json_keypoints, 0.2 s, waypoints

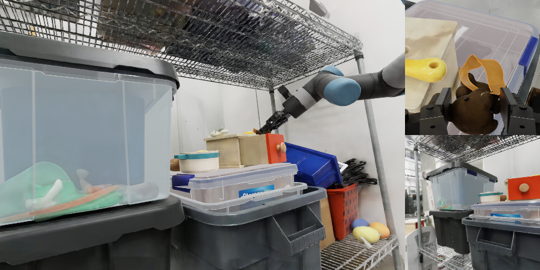R 849 -238 381, 72 44 -53, 51 -86 -1, 40. Camera 276 345 287, 88 -47 12, -46 -88 -8
{"arm": {"points": [762.4, -289.9, 444.9, 834.0, -211.7, 381.1, 864.7, -263.5, 380.5]}}

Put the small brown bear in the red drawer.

{"arm": {"points": [713.8, -227.3, 502.3, 784.3, -181.5, 415.9, 793.5, -201.4, 415.7]}}
